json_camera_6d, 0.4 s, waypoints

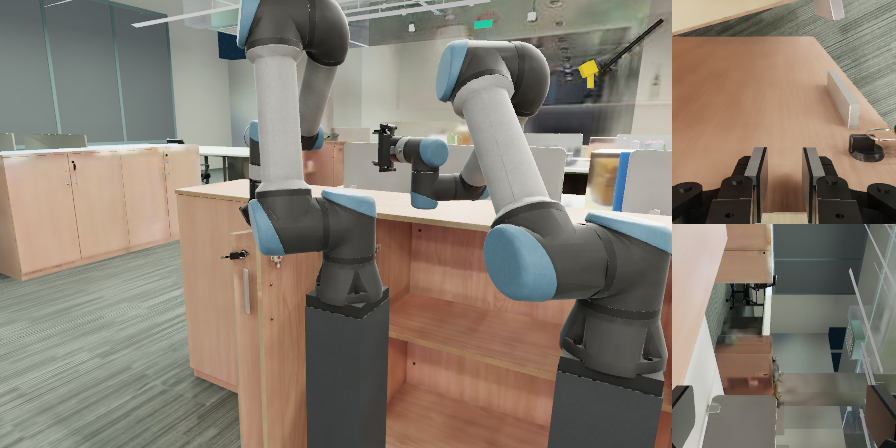R 126 -245 1410, -48 -19 86, 0 -98 -22, 85. L -202 25 1223, -6 95 31, -85 12 -52, 19. Camera 678, 0 -97 -22
{"right": {"position": [0.126, -0.245, 1.410], "rotation": [-0.878, 0.107, -0.467, -0.002, -0.976, -0.220], "gripper": 0.085}, "left": {"position": [-0.202, 0.025, 1.223], "rotation": [0.531, 0.296, -0.794, -0.845, 0.119, -0.521], "gripper": 0.019}}

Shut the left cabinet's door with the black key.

{"right": {"position": [0.126, -0.244, 1.410], "rotation": [-0.877, 0.108, -0.468, -0.003, -0.976, -0.219], "gripper": 0.085}, "left": {"position": [-0.218, 0.022, 1.246], "rotation": [0.456, 0.369, -0.810, -0.886, 0.104, -0.452], "gripper": 0.017}}
